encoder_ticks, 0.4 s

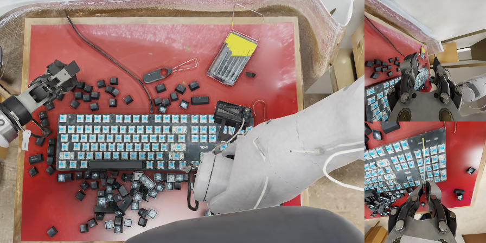R joints 28 -91 -56 -114 129 26 -39, 313 -88 60, 28 -11 -95, -34 -94 1, 5. L joints 54 -33 -36 -85 -35 -23 -20, 503 201 178, 62 -76 -20, -17 -38 91, 35. Camera 190 18 1005, 22 -2 -97, -11 -99 0
2362,1017,1405,752,3519,2340,1603,5,2668,1674,1637,1081,1655,1790,1824,35

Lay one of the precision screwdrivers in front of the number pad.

2287,993,1400,633,3481,2266,1510,0,2668,1674,1637,1081,1655,1790,1824,36
